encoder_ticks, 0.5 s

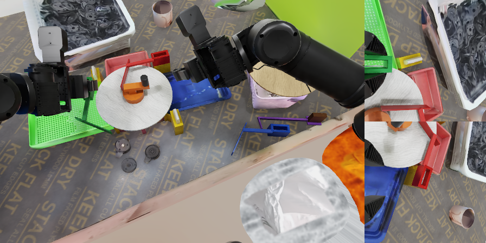R joints -69 -43 58 -97 -114 56 -56, 582 -138 144, 61 16 -78, 28 -96 3, 45. L joints -84 38 -75 -80 110 55 39, 635 138 128, 56 -18 -81, -32 -95 -1, 26. Camera 169 21 705, 41 -15 -90, -34 -94 0
1267,1564,2706,943,751,2680,1412,45,1094,2479,1192,1137,3295,2672,2496,26

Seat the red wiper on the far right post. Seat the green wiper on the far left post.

1358,1268,2596,690,898,2805,1809,45,1050,2224,1165,1538,3275,2609,2505,0
